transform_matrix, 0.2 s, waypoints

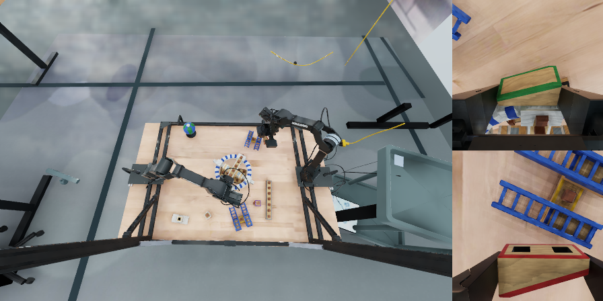R 227 -216 94, 0 13 -99, 100 9 1, 63. L -99 32 80, 25 -12 -96, 48 88 1, 63. Camera -290 22 1046, 41 1 -91, 2 -100 0
right matrix: -0.091 0.996 -0.001 0.227 0.987 0.090 0.132 -0.216 0.131 0.011 -0.991 0.094; gripper: 0.063
left matrix: -0.840 0.482 0.249 -0.099 0.465 0.876 -0.124 0.032 -0.278 0.012 -0.960 0.080; gripper: 0.063

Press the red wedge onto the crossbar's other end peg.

right matrix: -0.261 0.965 -0.025 0.220 0.956 0.262 0.132 -0.188 0.133 0.011 -0.991 0.096; gripper: 0.022
left matrix: -0.840 0.482 0.249 -0.099 0.466 0.876 -0.123 0.032 -0.278 0.013 -0.961 0.079; gripper: 0.022
